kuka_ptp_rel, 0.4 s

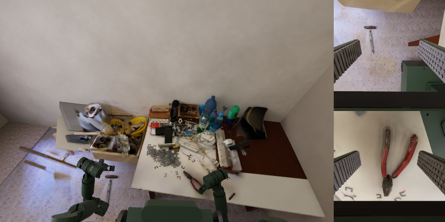R joints 116 -115 63 110 -11 -133 -27, 329 -241 52, 15 11 -98, -79 61 -5, 85. L joints -110 -87 109 -139 -7 141 -24, 394 430 121, 30 -1 -95, 0 -100 2, 85. Camera -40 20 1185, 69 0 -72, 2 -100 2

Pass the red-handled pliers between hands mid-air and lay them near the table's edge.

R: PTP_REL {A1 -0.60, A2 -2.61, A3 -0.87, A4 -2.15, A5 -2.43, A6 0.84, A7 10.23}
